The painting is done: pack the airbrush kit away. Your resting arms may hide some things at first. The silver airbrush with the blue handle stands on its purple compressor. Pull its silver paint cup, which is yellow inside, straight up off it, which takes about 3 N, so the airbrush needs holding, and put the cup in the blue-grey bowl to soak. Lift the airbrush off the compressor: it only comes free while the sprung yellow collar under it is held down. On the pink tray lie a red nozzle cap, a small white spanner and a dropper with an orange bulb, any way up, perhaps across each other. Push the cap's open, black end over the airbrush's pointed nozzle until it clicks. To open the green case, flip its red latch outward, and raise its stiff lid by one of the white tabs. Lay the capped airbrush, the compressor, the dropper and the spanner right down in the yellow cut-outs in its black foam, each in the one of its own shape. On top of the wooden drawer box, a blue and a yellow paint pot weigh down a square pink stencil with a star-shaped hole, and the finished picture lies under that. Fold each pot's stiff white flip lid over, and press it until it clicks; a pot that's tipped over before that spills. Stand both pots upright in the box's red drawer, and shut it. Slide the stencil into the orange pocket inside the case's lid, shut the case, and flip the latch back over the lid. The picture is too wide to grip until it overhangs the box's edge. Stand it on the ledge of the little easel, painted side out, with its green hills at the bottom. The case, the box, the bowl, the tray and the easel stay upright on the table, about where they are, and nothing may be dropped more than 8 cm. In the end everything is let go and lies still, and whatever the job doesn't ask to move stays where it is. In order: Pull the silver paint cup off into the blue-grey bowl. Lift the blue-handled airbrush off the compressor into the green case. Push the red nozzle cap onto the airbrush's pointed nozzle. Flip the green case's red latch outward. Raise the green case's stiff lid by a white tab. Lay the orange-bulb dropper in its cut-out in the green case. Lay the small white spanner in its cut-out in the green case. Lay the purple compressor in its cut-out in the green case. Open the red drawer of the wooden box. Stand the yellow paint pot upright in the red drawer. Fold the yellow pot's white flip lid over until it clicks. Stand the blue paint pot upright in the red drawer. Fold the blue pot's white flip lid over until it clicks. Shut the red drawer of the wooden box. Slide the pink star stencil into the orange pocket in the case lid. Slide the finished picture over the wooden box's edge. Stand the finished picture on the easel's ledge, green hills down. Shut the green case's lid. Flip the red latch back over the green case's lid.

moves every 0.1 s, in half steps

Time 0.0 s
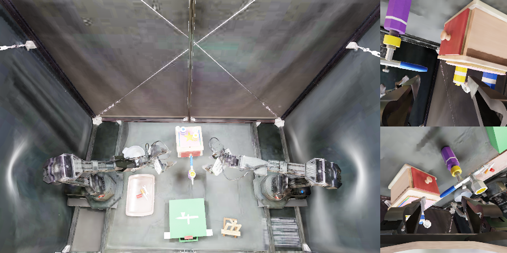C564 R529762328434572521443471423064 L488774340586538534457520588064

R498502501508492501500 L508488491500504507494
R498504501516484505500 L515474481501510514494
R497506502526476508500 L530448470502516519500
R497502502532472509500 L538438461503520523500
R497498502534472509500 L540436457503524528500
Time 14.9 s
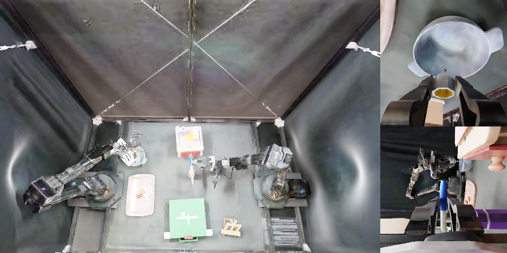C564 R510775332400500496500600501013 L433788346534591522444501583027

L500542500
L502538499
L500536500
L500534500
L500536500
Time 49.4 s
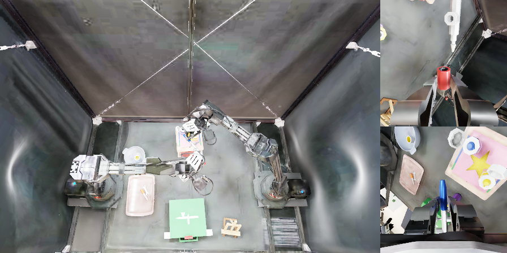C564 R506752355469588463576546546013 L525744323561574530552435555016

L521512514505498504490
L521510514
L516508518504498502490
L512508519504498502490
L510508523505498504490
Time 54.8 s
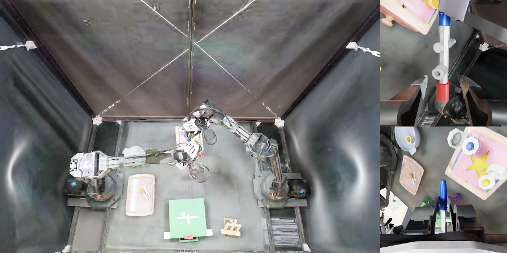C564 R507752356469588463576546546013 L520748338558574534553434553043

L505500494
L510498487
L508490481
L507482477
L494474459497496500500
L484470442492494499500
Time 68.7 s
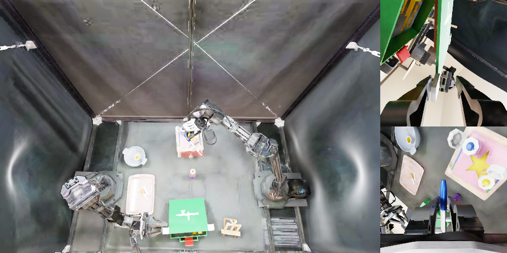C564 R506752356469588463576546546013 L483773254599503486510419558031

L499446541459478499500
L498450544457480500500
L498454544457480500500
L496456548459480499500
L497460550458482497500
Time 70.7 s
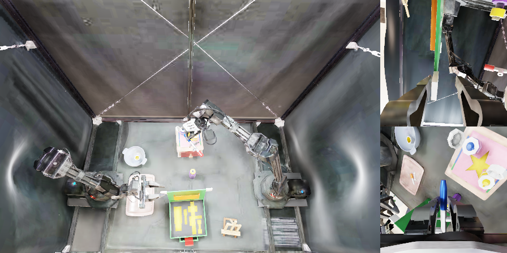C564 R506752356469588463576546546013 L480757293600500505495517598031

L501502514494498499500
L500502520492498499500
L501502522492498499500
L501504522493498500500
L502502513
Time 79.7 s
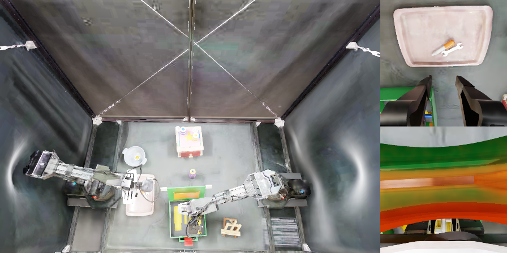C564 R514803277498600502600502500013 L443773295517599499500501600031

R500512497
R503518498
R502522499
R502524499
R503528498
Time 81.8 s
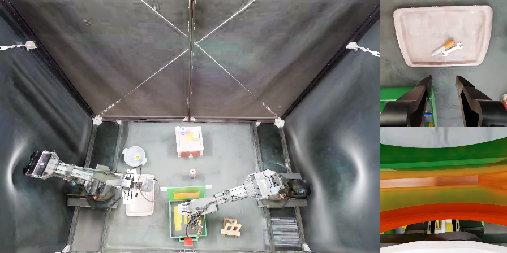C564 R513803277497600501600503501013 L443773295517599499500501600031

R507508492
R504506489
R504506495
R504506502
R497506502
R490506500
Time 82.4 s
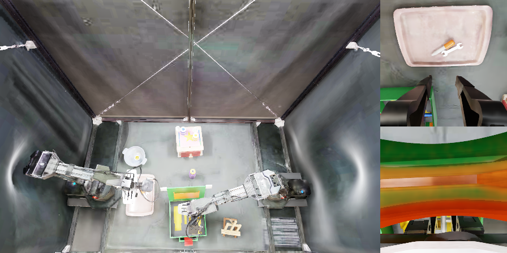C564 R513803277498600502600502501013 L443773295517599499500501600031

R496506501
R506506501
R511506502
R514506502
R508506501
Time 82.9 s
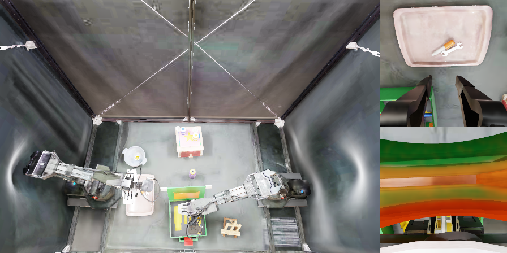C564 R513803277497600501600503501013 L443773295517599499500501600031

R501506502
R500510500
R500516503
R500520503
R501524502
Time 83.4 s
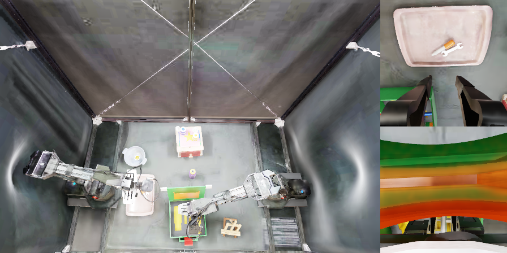C564 R514804276498600501600502501013 L443773295517599499500501600031

R501520502
R501518502
R502514503
R502512503
R502512503
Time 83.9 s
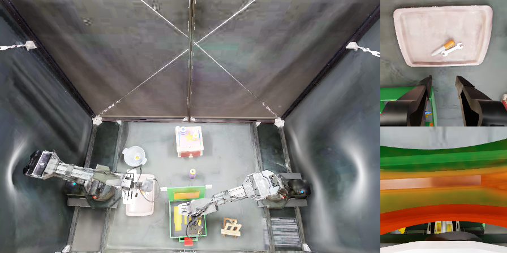C564 R514805276498600501600502501013 L443773295517599499500501600031

R502512503
R502512503
R502512503
R502510506
R501506512
R501504514
R502502516
R503502510
R501502504
R502502499
R502502493
R501502492
R502502486
R501504492
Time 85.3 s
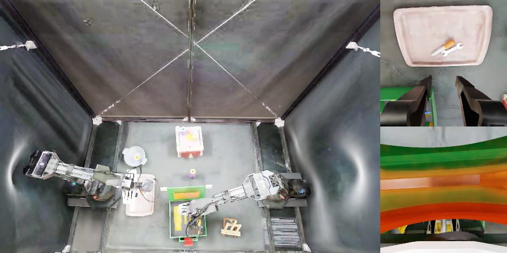C564 R514805276498600501600502500013 L443773295517599499500501600031

R502504496
R500502500
R500504503
R492502503
R484502502
R494504502
R504502502
R512502503
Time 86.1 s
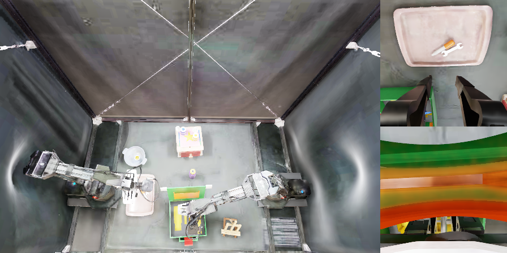C564 R513805276499600502600501501013 L443773295517599499500501600031

R518502504
R516502505
R507502502
R498502501
R496502501
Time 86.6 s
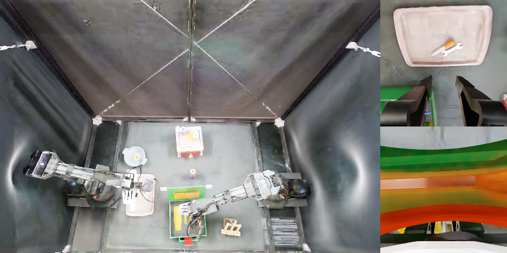C564 R514805277498600501600502501013 L443773295517599499500501600031

R494508502
R496512501
R496510501
R495510504
R495510504
R497510502
R496510501
R495510504
R497510502
R495510504
R496510501
R498510501
R498508507
R496506511
R495504516
R495502519
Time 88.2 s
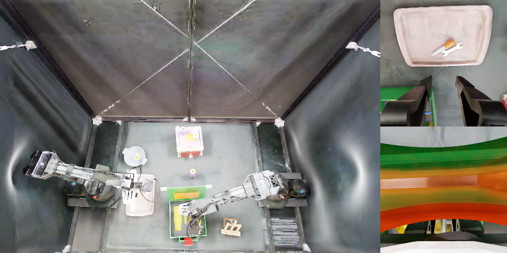C564 R514806277499600502600501502013 L443773295517599499500501600031

R495502514
R496502505
R497502500
R497502492
R498502487
R495502481
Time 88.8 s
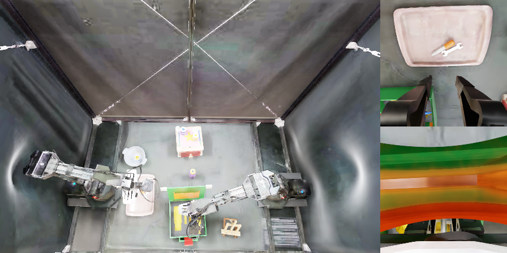C564 R514806276499600502600501500013 L443773295517599499500501600031

R496502488
R498504494
R496502498
R497502502
R492502503
R487502502
R481502502
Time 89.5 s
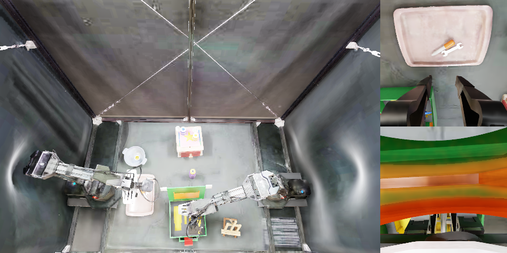C564 R514806276499600502600501501013 L443773295517599499500501600031

R479502499
R488502501
R496502501
R501502502
R507502502
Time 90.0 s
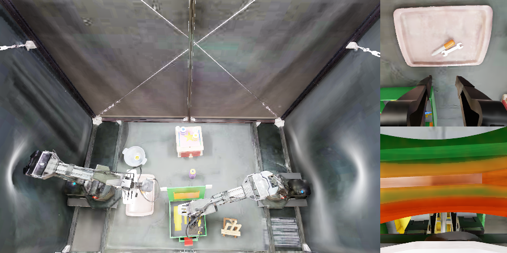C564 R514806276499600502600501501013 L443773295517599499500501600031

R514502505
R518502504
R512502503
R502502503
R496502501
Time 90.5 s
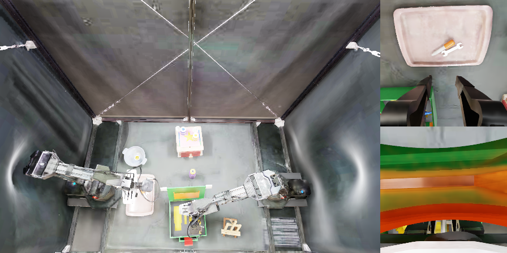C564 R515806277498600501600502501013 L443773295517599499500501600031

R493502500
R493508500
R493510500
R494510502
R494510502
R494510502
R494510502
R494510502
R494510502
R494510502
R494510502
R494496502
R494482502
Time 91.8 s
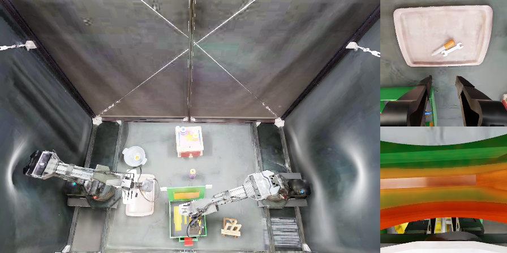C564 R515806277499600502600501501013 L443773295517599499500501600031

R494466502508498501490
R492452503517496502490
R493446500522496503490
R492444503524494505490
R490456500515496506490
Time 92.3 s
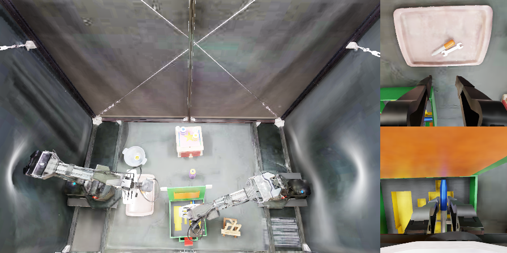C564 R516800277501599515600499504013 L443773295517599499500501600031

R486468498506498508490
R486474498500500507490
R487476500499500506490
R487476500498500507490
R487478500498498507490
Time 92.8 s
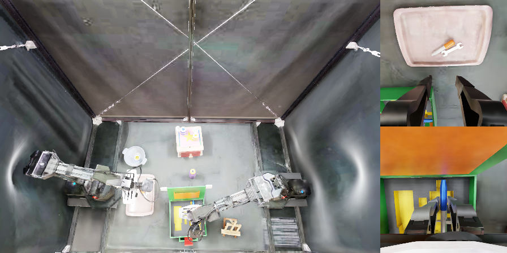C564 R515799277500598517600499504013 L443773295517599499500501600031

R489478498498498507490
R493486500
R496492501
hold
hold
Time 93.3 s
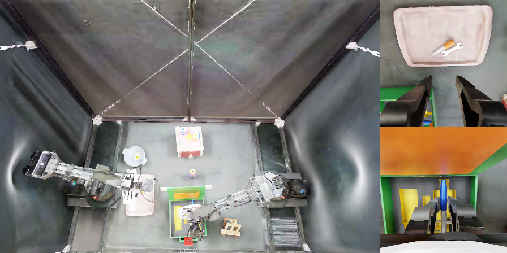C564 R514796277497599516600502504013 L443773295517599499500501600031

hold
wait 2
R502516499
R502528499498500497490
R504534502
R508542504500502493490
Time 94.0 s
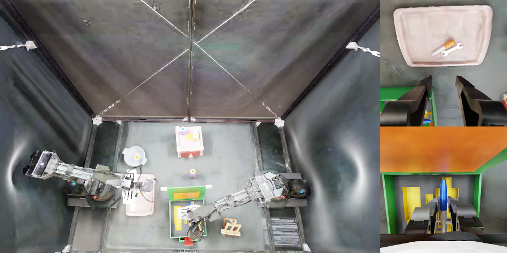C564 R513797276495599515600504505013 L443773295517599499500501600031

R512546506501502492490
R512544506501502492490
R512542506502502493490
R512542506502502493490
R512542506502502493490
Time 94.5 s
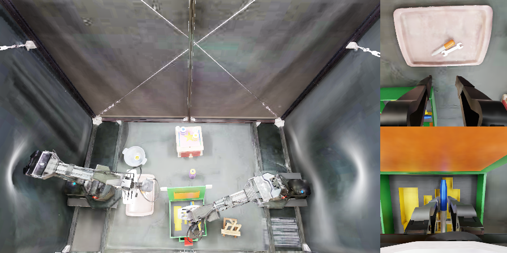C564 R512801276495599514600504506013 L443773295517599499500501600031

R512538506502502493490
R512532506502502493490
R513528508502502493490
R513526508502502493490
R513526508502502493490
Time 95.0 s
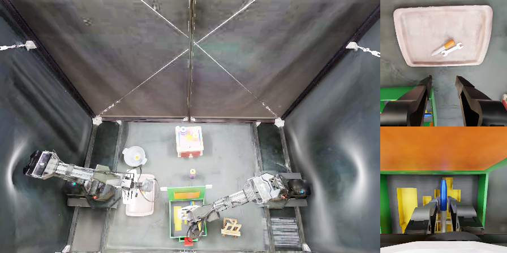C564 R513803276496599515600503506013 L443773295517599499500501600031

R512524506502502493490
R509518506501502494490
R506516505
R506514505
R508506507
R509498506
R509494506
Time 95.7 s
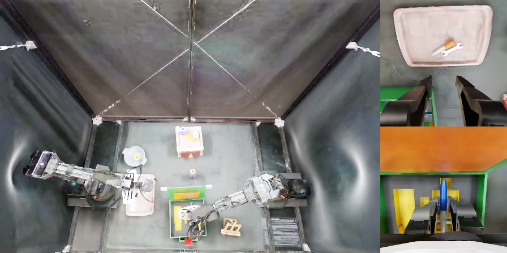C564 R514804276497599515600502505013 L443773295517599499500501600031

R509490506
R507496502
R504504502
hold
R500504500
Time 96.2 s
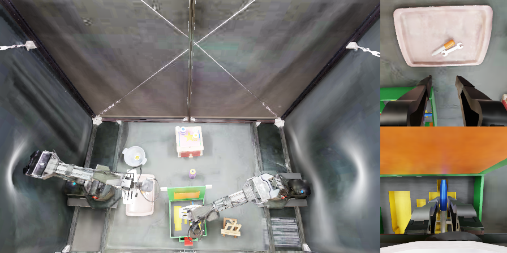C564 R515804277499599515600500505013 L443773295517599499500501600031

R500510500
R502508499
R500506500
R501504502
hold
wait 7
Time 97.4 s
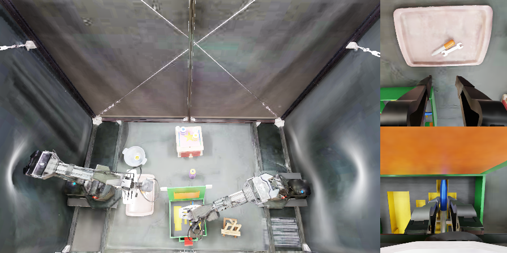C564 R515805277499599515600501505013 L443773295517599499500501600031

R499506498
R498512497
R499510498
hold
hold
R499504498
hold
R499504498
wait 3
R500504500
hold
R499504498500500500514 L503496498503510498491
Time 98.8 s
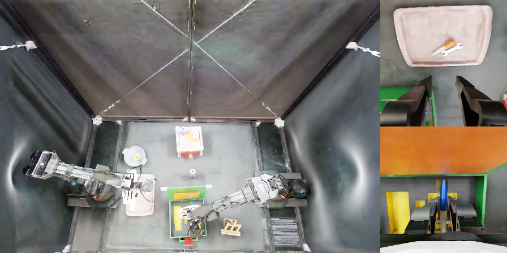C564 R515806277499599515600500505013 L443773295517599499500501600029

R499504498500500500512 L508490497505518496491
R500480497500500500510 L510498493508530501495
R502454496 L512508493510536507500
R505426496501502504500 L511516494511534512500
R506404498500504510500 L509520496512530513500
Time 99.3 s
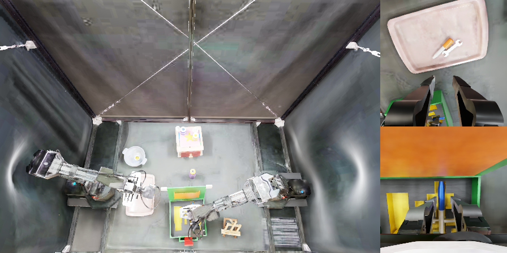C564 R516802278500599516600499504024 L445775294512599502522495597023

R505404496498504514500 L506516495508524511500
R520422500497510522500 L506522495510528513500
R536440505497514530500 L506528495511530517500
R545450506495516536500 L506532495512534519500
R548458507493514538500 L506534495513534520500
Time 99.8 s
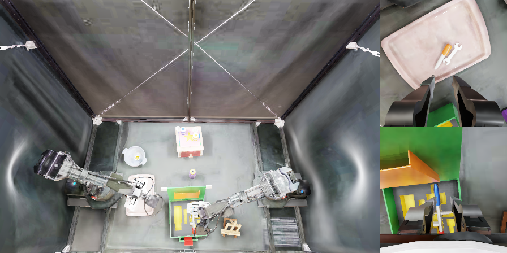C564 R522790280484598516598517492024 L446782294500600509544492589023

R549464508489514538500 L508534497511534522500
R550468510487514540500 L508534497511534522500
R549468508483514541500 L509534496510534523500
R549470508480512540500 L508534494510534523500
R547472509476510538500 L506538495510534523500
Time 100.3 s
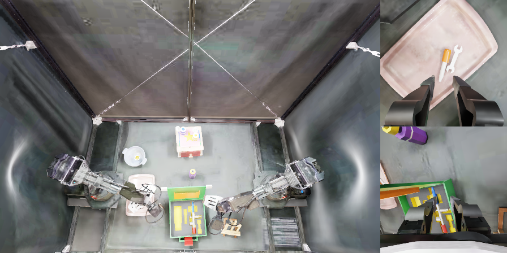C564 R533785283459591508587542476024 L447790293485597519567496574023

R548474511475512537500 L506540495509534521500
R548476514474512535500 L503546500505526516500
R548476517473512533500 L498554507504520512500
R550478523473512533500 L498536507502512506500
R550478530473514531500 L492518506501506504500
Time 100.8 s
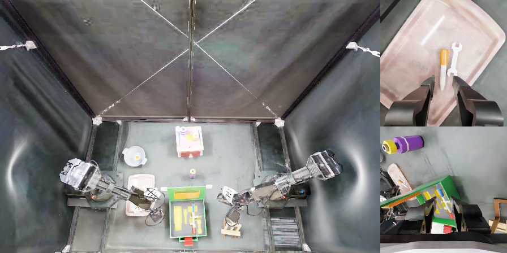C564 R544780286438579497573556460024 L448800293479595525578501563023

R536480541475520529500 L492504503
R522484551477524525500 L490500503
R502484552475526524500 L491500504
R489484548474528522500 L491500504
R481486545471528522500 L494498502
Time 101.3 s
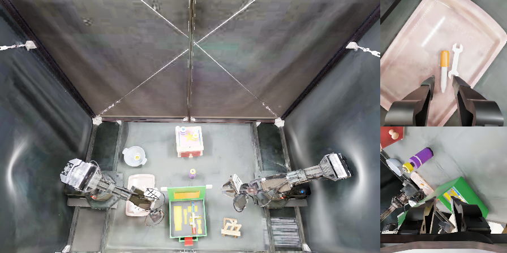C564 R547775297421561496549558435024 L448800293478594525578502562023

R477486540471526522500 L497498500
R473486541470526520500 L498498501
R471486542469524519500
R470488543468524517500
R470490543465522517500
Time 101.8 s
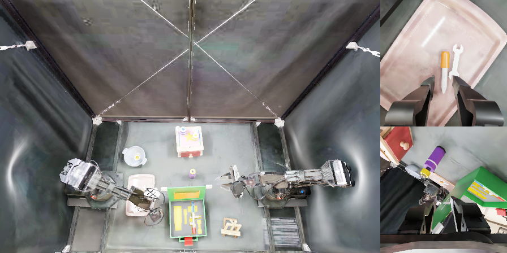C564 R542770306412547499525546415024 L447800293478594525579502562023

R469490541462518516500
R469488541465516517500
R469488541465514517500
R467486540464512515500
R473486528476508511500
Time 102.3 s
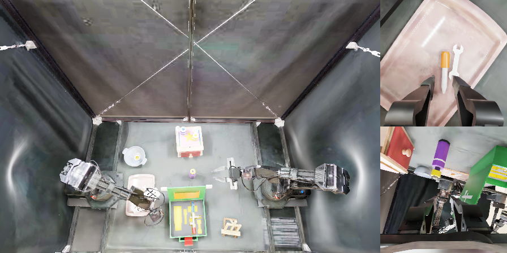C564 R537768315407536499510523403024 L447800293478594525579502562023

R474482525480504510500
R473482521480502510500
R475482527480504510500
R478484524483504511500
R481488515489502506500
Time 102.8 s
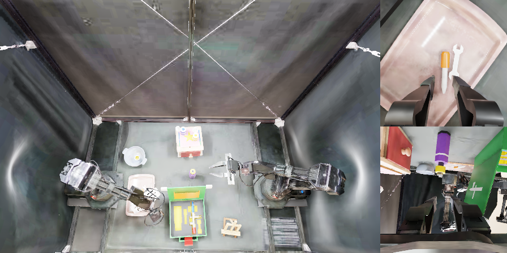C564 R534766319405531497506510401024 L447800293478594525579502562023

R482488513489502506500
R481488515489502506500
R482488519488502507500
R482486519488502507500
R484488515492502506500
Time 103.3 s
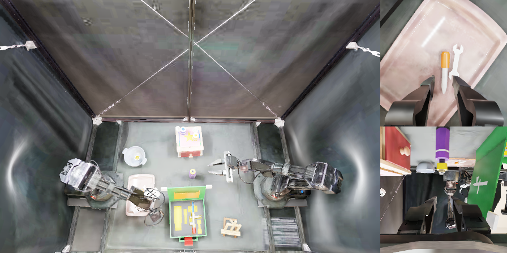C564 R532765321404527496505501400024 L447800293478594525579502562023

R487490510495502504500
R489492506
R489492506
R489492506
R489494506
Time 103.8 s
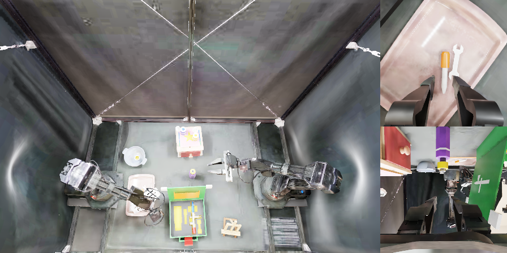C564 R531765322404527496504500400024 L447800293478594525579502562023

R492494503
R496494501
R498498501
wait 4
L496512505
L495522506
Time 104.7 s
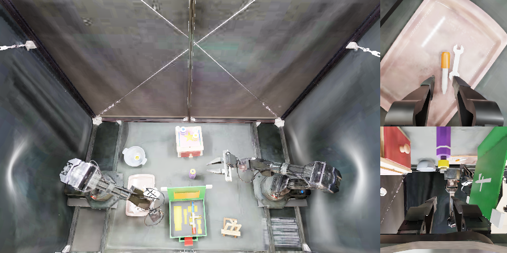C564 R530764322404526496504500400024 L447801293478594525579502562023

L494526509
L496520508
L496518508
L497518510
L496520511
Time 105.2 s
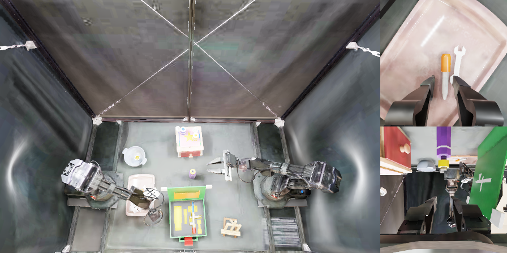C564 R530764322404526496504500400024 L446804294479595525579501561023

L494522512
L494522509
L496518508
L498510507
L498506507
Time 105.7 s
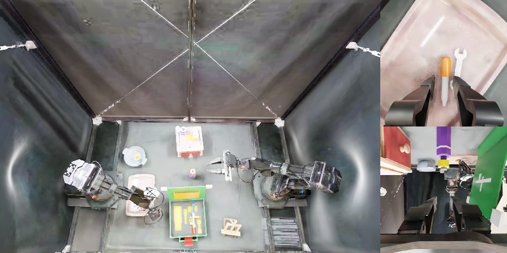C564 R530764322404526496504500400024 L446807295479595525579502561023

L498506504
L498506504
L498506504
L498504504
L498502504
hold
L500502503502498499477
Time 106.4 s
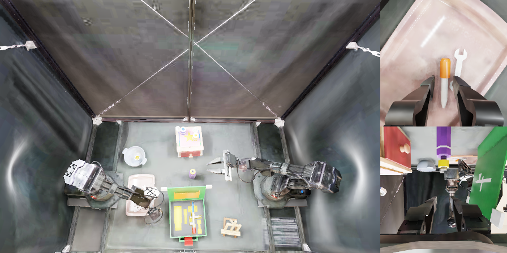C564 R530764322404526496504500400024 L446808296479594525579501561017

L498502501502498499477
L499500498500500500489
L499502498500500500490
L499502498500500500490
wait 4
L500474497
L499446498
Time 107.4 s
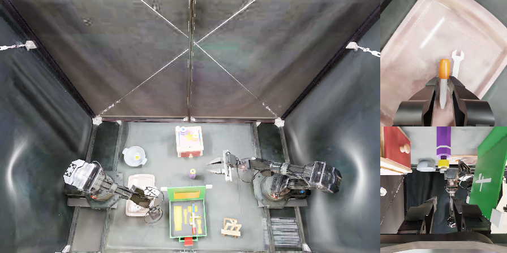C564 R530764322404526496504500400024 L445806296478594526578502562011

L512428483499510498490
L533424467496520495490
L547436447495532494490
L555448433495538494490
L550462440495532494490
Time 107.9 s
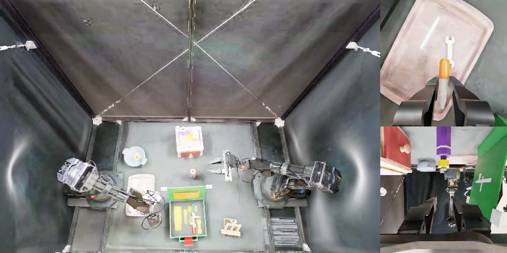C564 R530764322404526496504500400024 L451794290482594528587502549011

L551466441498530494490
L557466439497532492490
L558466434495534494490
L566468435496532495490
L572470440498528497490
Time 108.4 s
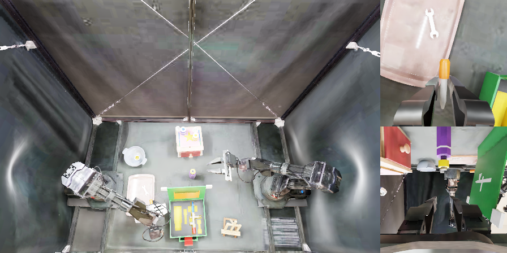C564 R530764322404526496504500400024 L462789279489595529596502529011

L576470442499526496490
L580476450498522497490
L585480456498520497490
L579482465498516497490
L582486476499512496490
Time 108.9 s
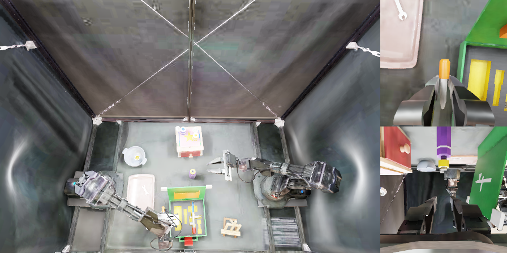C564 R530764322404526496504500400024 L478788270493595531599503514011

L589488485499510496490
L584490492499508498490
L582492493498506497490
L577492492498506494490
L570492492498506494490
